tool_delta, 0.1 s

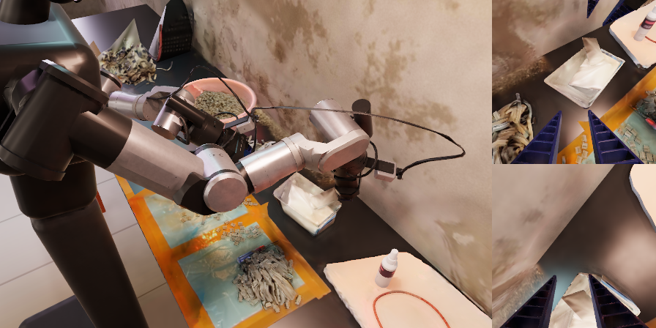R 273 712 659, 38 89 26, -23 36 -90, 43. L 45 710 746, 83 55 -11, -11 -3 -99, 36. Camera 839, 0 68 73, 100 0 0

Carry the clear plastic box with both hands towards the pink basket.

R500499504500499502499 L500508506498500501499
